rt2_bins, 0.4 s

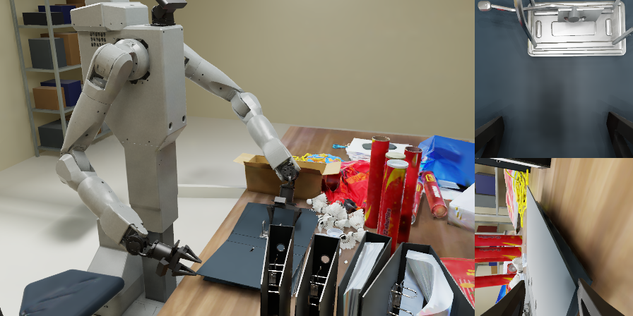R 435 -480 61, 94 11 -31, -29 -20 -94, 43. L 610 -34 25, 0 -47 -88, -100 1 0, 89. Base. Camera 983 -1588 889, -32 88 -34, 94 34 0

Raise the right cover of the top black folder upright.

0 126 140 168 91 89 138 133 128 128 128 128 129 128 0 128 128 128
